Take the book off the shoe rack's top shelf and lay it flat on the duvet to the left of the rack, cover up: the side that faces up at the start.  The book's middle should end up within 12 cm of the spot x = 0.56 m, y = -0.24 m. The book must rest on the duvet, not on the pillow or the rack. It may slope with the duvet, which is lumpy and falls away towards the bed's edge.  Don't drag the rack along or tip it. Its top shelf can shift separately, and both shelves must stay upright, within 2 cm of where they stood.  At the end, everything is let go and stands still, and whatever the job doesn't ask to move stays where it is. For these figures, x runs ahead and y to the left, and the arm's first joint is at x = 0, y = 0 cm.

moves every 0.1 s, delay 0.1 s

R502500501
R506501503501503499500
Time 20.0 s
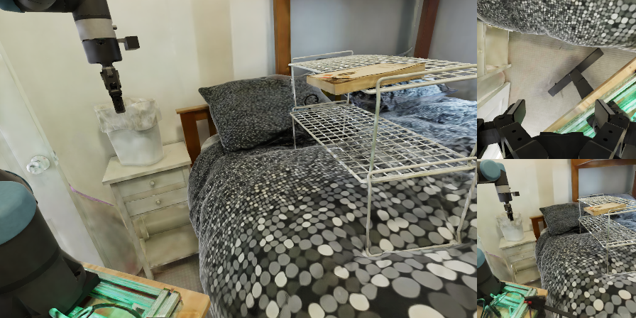C525 R420530405498600498547499411085

R514503507503506498500
R522505510505510497500
R530507512507513496500
R536508513508516495500
R543509514509519494500
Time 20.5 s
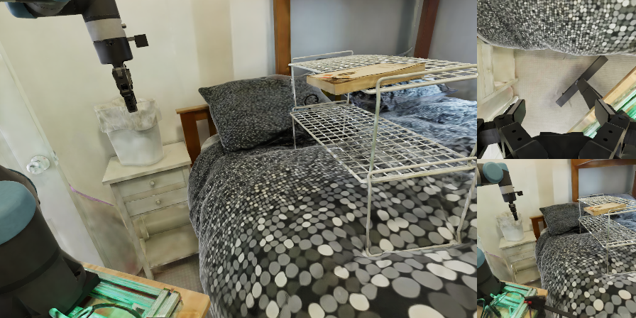C525 R429531410503600505534504406085

R549509514510521494500
R554508511512523493500
R558507508513524493500
R562506504514526492500
R565505500515526492500
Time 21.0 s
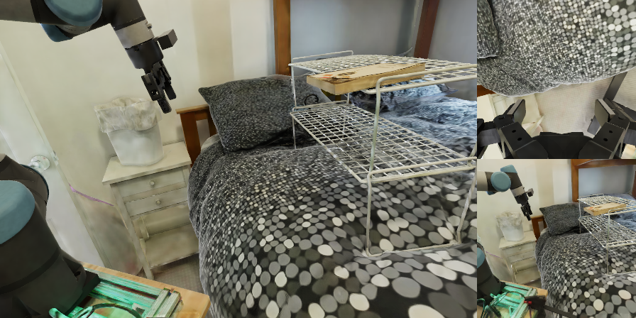C525 R453533415520596520502520402085

R565503495516527491500
R565501490517527491500
R564499484517527491500
R562497478518526491500
R559495474518526491500
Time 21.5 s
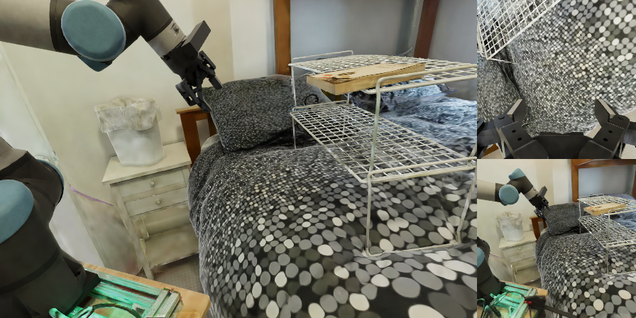C525 R484531412546583531468548418085

R555494470519525490500
R550493466518524490500
R544492463518522489500
R538491461518520490500
R532491461517518490500
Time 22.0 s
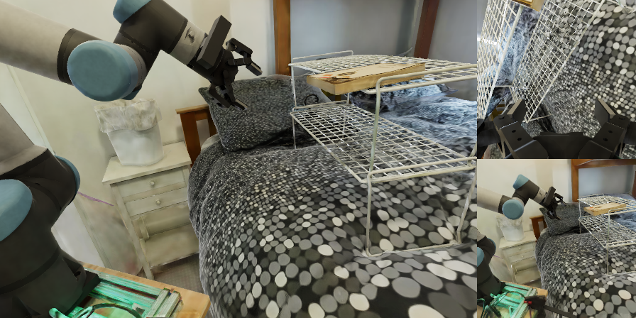C525 R508526397571563531454575452085

R527491461516517490500
R522491462514516490500
R517492464513514491500
R512492468512512492500
R509494472511510493500
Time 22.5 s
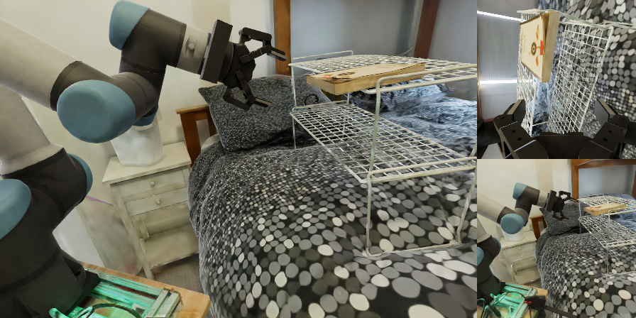C525 R519520380588542523461590484085

R506495475509508494500
R504497480507506495500
R502499485505504496500
R501502491503503498500
R500503495
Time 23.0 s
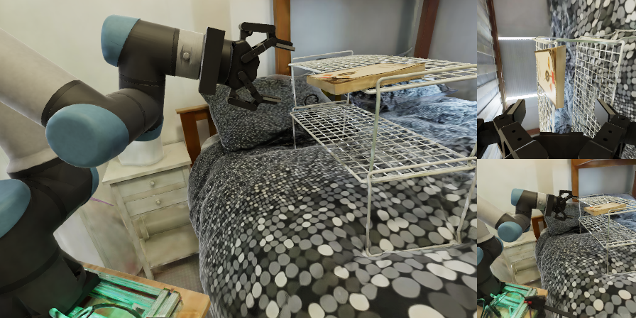C525 R522516371593531518469595499085

R500504499
R499504500
R499504500
R499503500
hold
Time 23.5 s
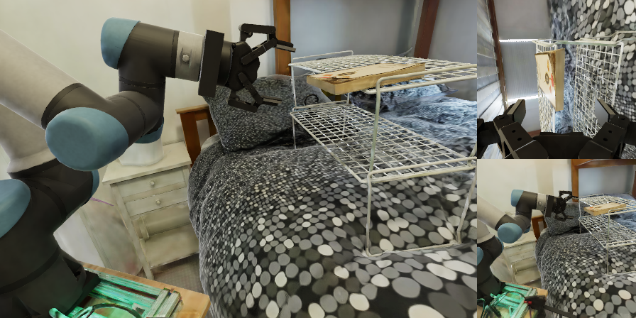C525 R522517370594530517469595499085

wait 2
R506503499501499497500
R511505498501499494500
R515507497502499491500
R515506498502500491500
R510504498502500494500
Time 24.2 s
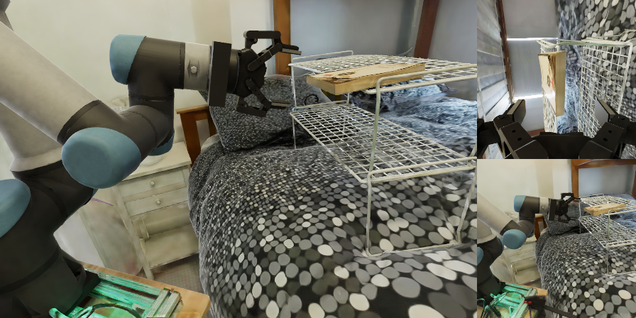C525 R525518370596523519477597501085

R510503499501500495485
R512503499501499493485
R516505499501499491487
R516504498502499491500
R511502499501500494500
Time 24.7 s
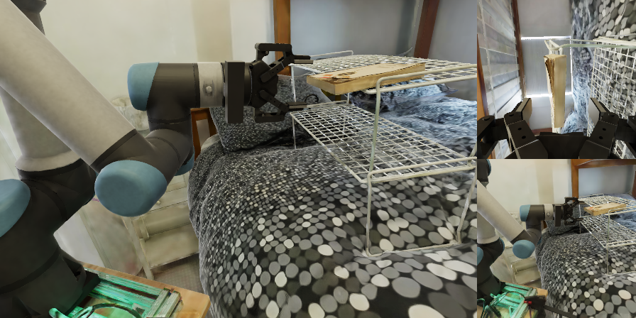C525 R531521370597511520488599503070

R512501499501500495482
R512500500501500496482
R515501500501499495484
R513501501501499495500
R509501501501500496500
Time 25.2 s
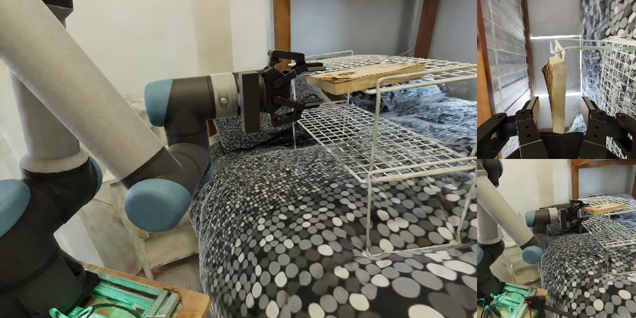C525 R537522369598503521496600505052

R508500501500500498492
R508499501500500500492
R507498502500500500493
R503499501500500500460
R501499501500500499460
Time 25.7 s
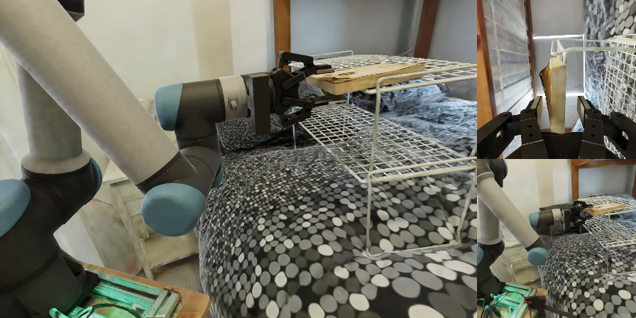C525 R540522370598501521497600505043

R501499501500500499460
R501499500500500500473
R500500500500500500483
R500501501500500500483
R500501501500500500483
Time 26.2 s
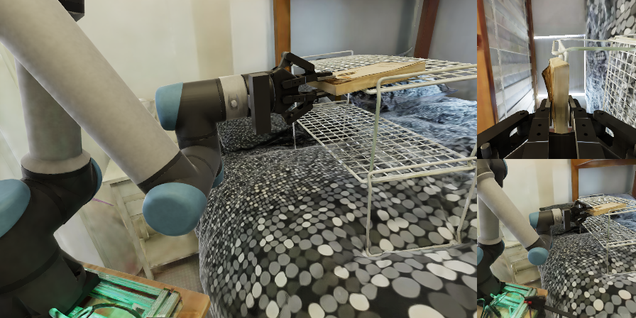C525 R540521370598501521498600505017

hold
hold
hold
hold
R499495500
R498489500
